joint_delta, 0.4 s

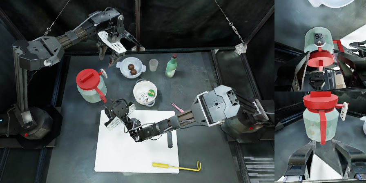R joints 9 45 -3 78 -59 -49, 78 141 75, 74 64 -21, 66 -75 0, 34. L joints 39 31 -27 -2 110 -4, 255 150 158, -28 30 -91, -75 -67 1, 51. Camera -223 11 811, 44 0 -90, -3 -100 -1

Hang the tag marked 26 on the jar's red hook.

R500500500500500500499 L502500493499502496501
